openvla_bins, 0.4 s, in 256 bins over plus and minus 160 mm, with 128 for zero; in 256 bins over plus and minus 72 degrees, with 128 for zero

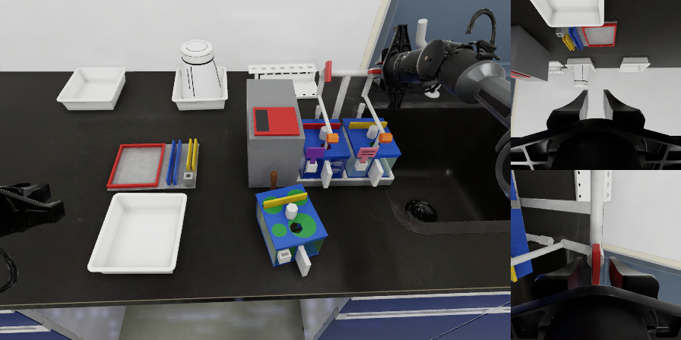R 287 -225 680, -6 -25 97, -3 -97 -25, 31. L -304 31 407, 4 -27 96, -100 -4 3, 20. Camera 604, 3 -66 -75

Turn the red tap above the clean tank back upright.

130 129 130 128 128 130 89 128 128 128 128 128 128 59
